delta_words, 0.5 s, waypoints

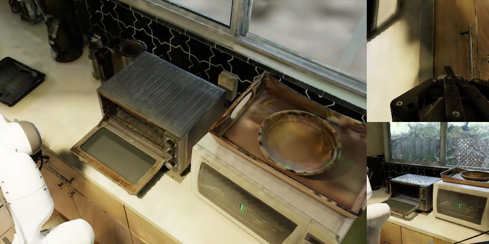R -590 1371 994, 77 61 20, -41 70 -58, 0. Camera 1579, 0 75 66, 100 0 0

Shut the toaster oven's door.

R right 63 up 93 near 12 tipnear 9 cw 8 tipright 4 open 1
